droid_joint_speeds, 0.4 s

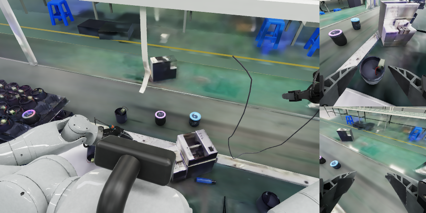R joints 29 -44 -58 -39 100 19 54, 642 -419 284, 66 39 -64, 51 -86 0, 78. L joints 118 -14 -95 -119 -45 19 -33, 355 185 61, 39 -66 -64, -86 -51 0, 79. Camera -87 -88 774, 70 22 -68, 31 -95 0

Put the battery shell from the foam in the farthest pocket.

[0.00, 0.00, 0.00, 0.00, 0.00, 0.00, 0.00, 0.00, -0.11, 0.00, 0.14, 0.02, 0.01, -0.02, 0.02, 0.00]
